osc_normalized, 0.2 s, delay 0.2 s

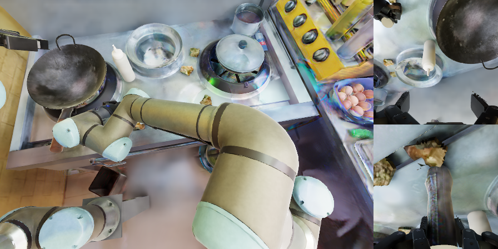R 440 215 119, 63 -32 -71, 46 89 0, 41. L 498 380 427, 60 -30 -74, 45 89 0, 88. Camera 74 12 774, 35 -5 -94, -13 -99 0

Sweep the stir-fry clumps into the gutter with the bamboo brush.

[-0.053, -0.004, 0.001, 0.000, 0.000, 0.000, 0.98, 0.000, 0.000, 0.000, 0.000, 0.000, 0.000, -1.00]
